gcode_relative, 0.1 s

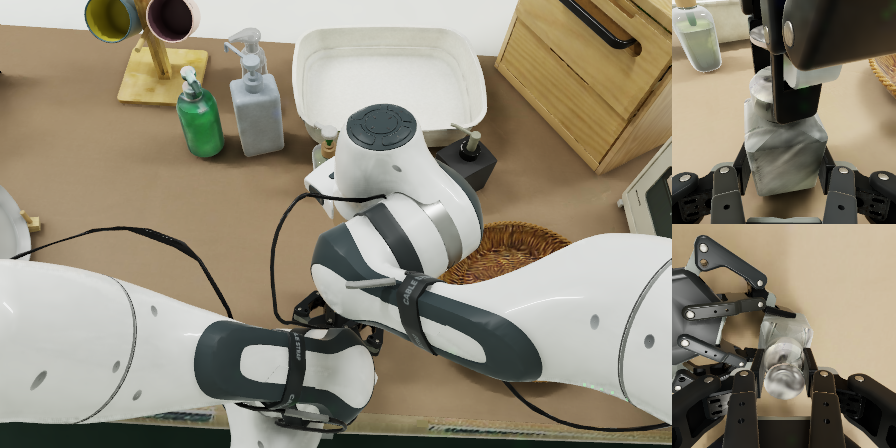R 369 -47 92, 2 -1 -100, 100 -1 2, 35. L 362 -45 28, 85 -32 -43, -35 -94 0, 53. Camera -3 1 851, 52 -1 -86, 4 -100 4

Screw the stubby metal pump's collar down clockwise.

T1 G91 G1 X0.0 Y0.0 Z0.0 A0.0 B0.0 C-8.4 S0.0
T2 G91 G1 X0.1 Y-0.3 Z0.3 A0.0 B0.0 C0.0 S14.4
